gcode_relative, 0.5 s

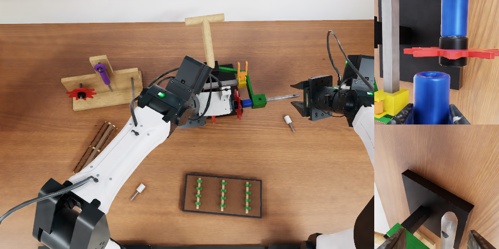R 405 -233 144, 52 41 -75, -79 -11 -60, 41. L 366 28 170, 44 -25 -86, -90 -13 -42, 22. Camera 25 41 881, 37 2 -93, 0 -100 -2

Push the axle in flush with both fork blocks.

T1 G91 G1 X0.7 Y0.2 Z0.7 A-0.1 B0.0 C0.2 S41.7
T2 G91 G1 X0.0 Y0.0 Z0.0 A0.0 B0.0 C0.0 S11.3
